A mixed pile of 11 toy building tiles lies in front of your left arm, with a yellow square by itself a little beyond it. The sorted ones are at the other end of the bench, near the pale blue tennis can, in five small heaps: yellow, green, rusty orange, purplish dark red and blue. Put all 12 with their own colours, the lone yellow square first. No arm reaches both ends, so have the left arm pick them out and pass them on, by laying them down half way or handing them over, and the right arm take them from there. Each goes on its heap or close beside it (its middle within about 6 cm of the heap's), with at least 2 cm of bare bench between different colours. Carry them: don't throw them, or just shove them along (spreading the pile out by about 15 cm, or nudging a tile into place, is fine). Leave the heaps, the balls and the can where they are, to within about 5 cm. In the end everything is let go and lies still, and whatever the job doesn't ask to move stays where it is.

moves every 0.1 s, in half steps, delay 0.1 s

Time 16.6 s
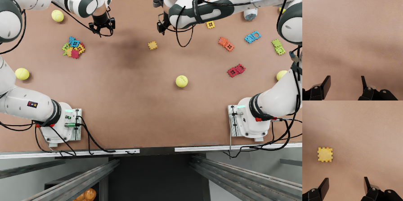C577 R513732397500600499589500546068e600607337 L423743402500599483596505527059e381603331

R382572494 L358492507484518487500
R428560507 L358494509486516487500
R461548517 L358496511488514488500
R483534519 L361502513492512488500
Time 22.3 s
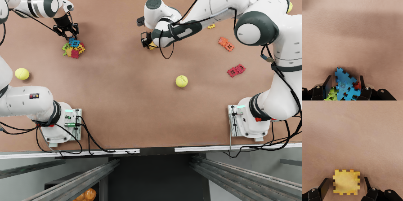C577 R498761396500600500589500545068e585628347 L373759405503596474599500512054e365609341

hold
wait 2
R502498500500502500460 L500498496498498500460
R502498500500502500460 L500498496498498500460
R502498500500502500460 L500498498500498500460
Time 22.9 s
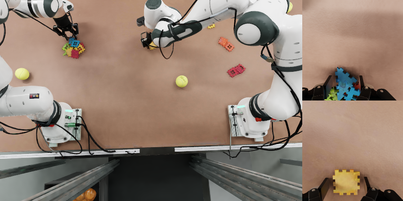C577 R498761396500600500589500545052e585628347 L373759405503596474599500513035e365609341

R502498500500500500460 L500498500500500500465
R506502498498500500460 L500498500500500500467
R504502498498500500460 L500498500500500500467
R504502496498500500460 L500498500500500500467
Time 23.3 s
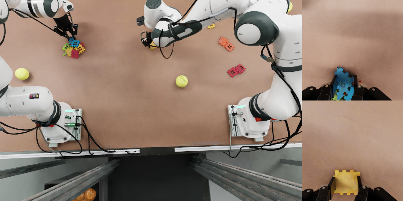C577 R498761397500600500589500545043e585628347 L373759405503596474599500513033e365609341

R504502496
R504502496
R504502496
R504502496
R504502496
R504502496
R504502496
R504502496
R504502496
R504502496
R504502496
R502502496
R502502496
R502502496
R502502496
R502502496
R502502496
R502502496
R502502496
R502496496 L500490498
R502488496 L500482498
R504462498 L502450498
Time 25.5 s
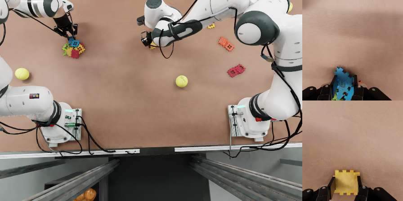C577 R498761397500600500590500544043e585628347 L372758405503596473599500513033e365608339

R508436498 L504424498
R526412509 L530418497
R539394521 L554426496
R573404539 L604454490504500498490
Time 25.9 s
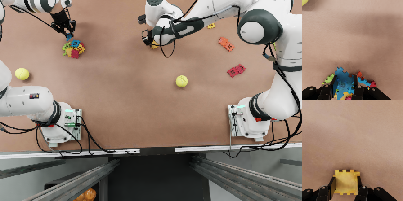C577 R501755397500600498590501544043e588624347 L374748406502596473599501513033e367605335

R600424552 L645480483
R624448561 L677500476506500496490
R634464565 L693508473508498496490
R634472569 L695510477512498496490
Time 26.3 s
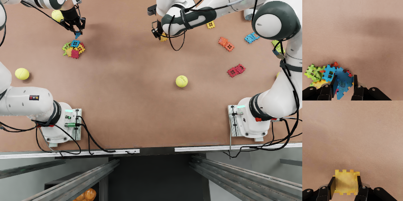C577 R519749406502600497590499544043e597617347 L396744404500597475599503511033e372602332

R630474571506496504490 L695510479514496495490
R627472573508496504490 L691510483516496495490
R625470575508496504490 L689512485518496495490
R625470577508498504490 L689516489518498497490
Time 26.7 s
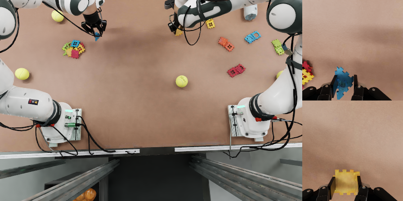C577 R541749415502600497589500545043e607613348 L425743401500599483599502512033e381603331

R627468581508498504490 L688518493518498497490
R627470583508498504490 L690520499516500499490
R627470583508496504490 L694522503516500499490
R627470585508496504490 L696526507514500499490
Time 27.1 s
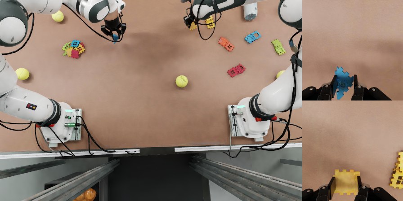C577 R560749424502600496589500545043e614611349 L448742397499600491599502513033e389604330

R625472585508498502490 L698528509512500496490
R611480580510498502490 L694532509510500496490
R599488576510498502490 L690536509506500498490
R566504564508498502490 L660554510
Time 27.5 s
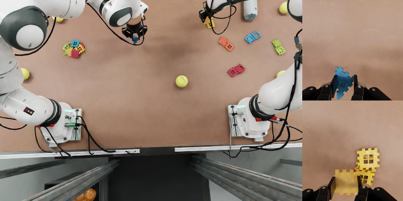C577 R582749434501600496589501546043e622611351 L476742396500600498599500513033e400610332

R540520553508498502490 L638570513502500502490
R510532542508498502490 L592586515
R493538540508498502490 L557594518
R485530537508498502490 L529586517
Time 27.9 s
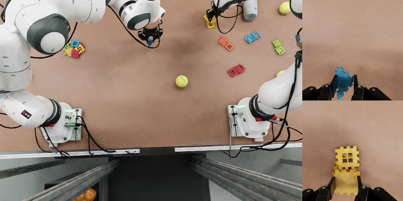C577 R591754436501600496589501545043e625613353 L496749395499600500599501512033e411621336

R485522539508496500490 L515572517
R486508542510496500490 L513552514
R488498546510496500490 L516536513
R488492546510496498490 L516526509
